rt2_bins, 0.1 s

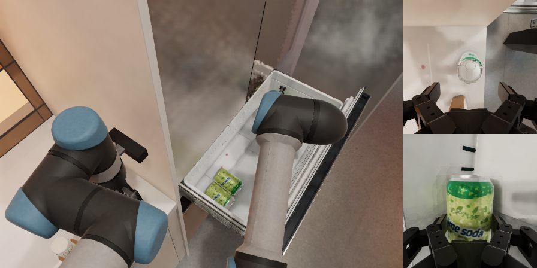R 747 -676 65, 43 -51 -75, -46 60 -66, 63. L 384 68 480, 0 0 -100, -85 -52 0, 85. Camera 70 -8 1152, 50 -21 -84, -39 -92 0

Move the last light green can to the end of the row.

0 126 128 132 128 128 128 134 128 128 128 128 128 128 1
